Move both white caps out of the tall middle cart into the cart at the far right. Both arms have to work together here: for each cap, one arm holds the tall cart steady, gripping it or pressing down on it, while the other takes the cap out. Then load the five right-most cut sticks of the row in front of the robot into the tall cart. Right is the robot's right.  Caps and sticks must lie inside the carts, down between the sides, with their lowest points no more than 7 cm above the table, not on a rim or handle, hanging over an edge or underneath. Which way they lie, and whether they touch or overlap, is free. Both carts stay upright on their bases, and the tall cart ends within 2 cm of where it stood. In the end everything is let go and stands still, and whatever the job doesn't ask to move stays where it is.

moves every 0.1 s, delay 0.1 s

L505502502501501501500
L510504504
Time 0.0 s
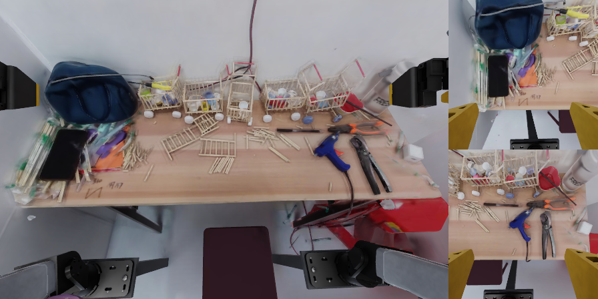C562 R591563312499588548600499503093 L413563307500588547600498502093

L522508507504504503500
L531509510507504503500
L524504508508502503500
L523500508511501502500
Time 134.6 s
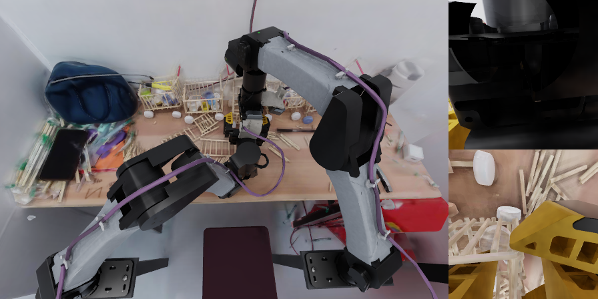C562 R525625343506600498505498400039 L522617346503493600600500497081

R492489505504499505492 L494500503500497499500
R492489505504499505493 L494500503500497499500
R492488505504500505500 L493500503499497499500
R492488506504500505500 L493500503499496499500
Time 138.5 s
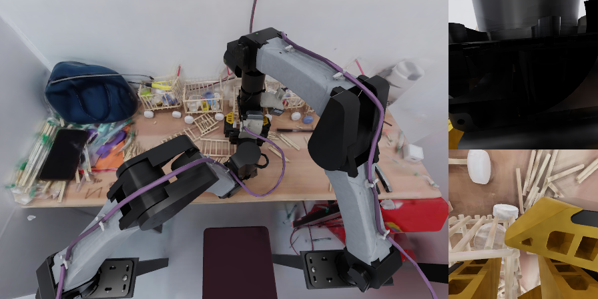C562 R524625342506600497506496400035 L522617346504493600600501496081

R489493527513501507500 L493499503500496499500
R490491527513501507500 L493499503500496499500
R489490527513501507500 L493500503499496499500
R489489527513501508500 L493500503499496499500
R489488527513501508500 L493500503500496499500
R489487527514501508500 L493499503500496499500
R489485527514501508500 L493499503500496499500
R489486527514501508500 L493500503500496499500
R489486527514501508500 L493500503499496499500
R489486527514501508500 L493500503499496499500
R489486527514501508500 L493500503500496499500
R489486527514501508500 L493499503500496498500
R489486527514501508500 L493499503500496499500
R489486527514501508500 L493500503499496499500
R489486527514501508500 L493500503499496499500
R489486527514501508500 L493500503500496499500
R489486527514501508500 L493499503500496498500
R489486527514501508500 L493499503500496499500
R489486527514501508500 L493500503500496499500
R489486527514501508500 L493500503499496499500
R500500500500500500500 L493500503499496499500
L493500503500496499500
R499500502 L493499503500496499500
R499499503 L493499503500496499500
R499499503 L493500503500496499500
R499499503 L493500503499496499500
R499499503 L493500503499496499500
R499499503 L493500503500496499500
R499500503 L493499503500496498500
R499499503 L493499503500496499500
R499499503 L493500503499496499500
R499500503 L493500503499496499500
R499499503 L493500503500496499500
R499500503 L493499503500496498500
R499499503 L493499503500496499500
R499499503 L493500503500496499500
R499499503 L493500503500496499500
R499499503 L493500503499496499500
R499499503 L493500503499496499500
R499499503 L493500503500496499500
R499499503 L493499503500496499500
R499499503 L493499503500496499500
R499499503 L493500503500496499500
R499499503 L493500503499496499500
R499499503 L493500503500496499500
R499499503 L493500503500496499500
R499499503 L493499503500496499500
R499499503 L493500503499496499500
R496500507503500502500 L493500503499496499500
R493500512505500504500 L493500503500496499500
R490499516507500505500 L493499503500496498500
R487498520509500507500 L493499503500496499500
R484495524511500509500 L493500503500496499500
R481493528513500510500 L493500503499496499500
R478490532515500512500 L493500503499496499500
R476487535517500513500 L493500503500496499500
R477485534517500513500 L493499503500496498500
R477483534517500513500 L493499502500496499500
R478482533517500513500 L494500502500496499500
R479480533517500513500 L495500501499496499500
R479479533517500513506 L495500501499496499500
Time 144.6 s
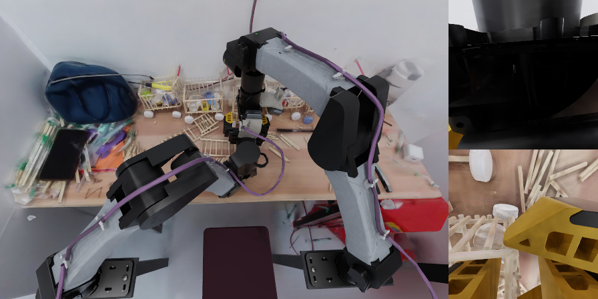C562 R524625343506600497506497400035 L522617346503493600600501497081

R479477533518500513506 L495500501500497499500
R479475533518501513510 L495499501500497499500
R480474534518501513507 L496500500500497499500
R480473534519500513510 L497500499500497499500
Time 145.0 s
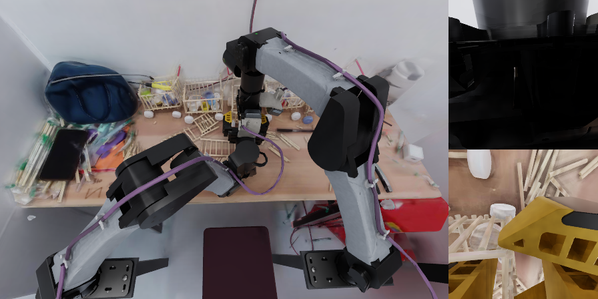C562 R523625343505600497506497400046 L521617347503493600600500497081

R481472534519500513507 L497500499
R481471533519500513511 L497500499
R481470533519500513507 L498500499
R482469533519500513508 L498500499
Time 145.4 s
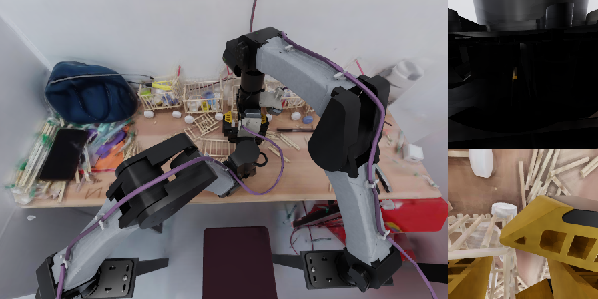C562 R523625343504600498506498400058 L521617347502493600600500498081

R482468533519500513505 L498500499
R482467532519500513500 L498500499
R483466532519500513500 L498500499
R483464532519500513500
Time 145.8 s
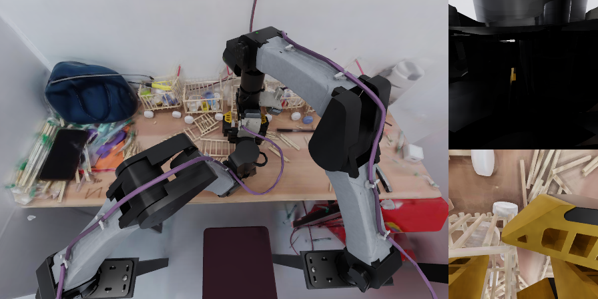C562 R522624343503600499506498400062 L521617347502493600600500498081

R483463532519500513500
R484462531520500512500
R484460531520500512500
R485461531520500512500
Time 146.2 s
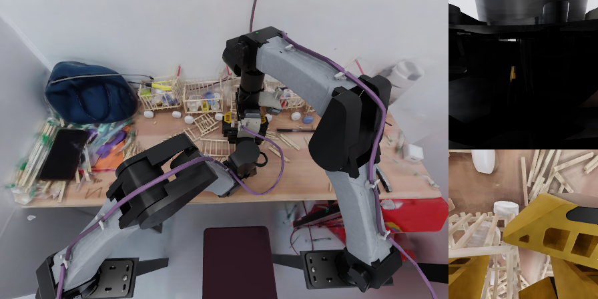C562 R522624344502600499506499400062 L520617347501493600600500499081

R485461530519500512500
R486462530518500511500
R486464529518500511500
R486463529518500511500
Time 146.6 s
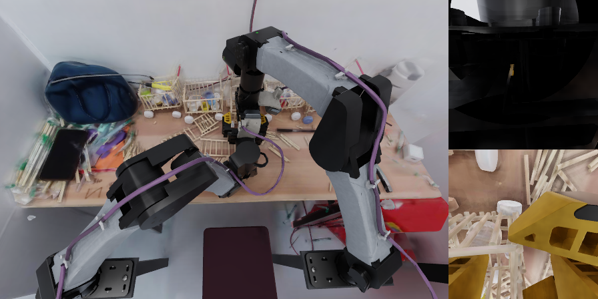C562 R522624344502600500506500400062 L520617346500493600600500500081

R486463529518500511500
R487463528518500511500
R487463528518500511500
R487464528517500511500
R487463528517500511500
R487463528517500511500
R487463528518500511500
R486463529518500511500
R487463528517500511500
R487463528517500511500
R487463528517500511500
R486463529518500511500
R500500500500500500500
R500500500
hold
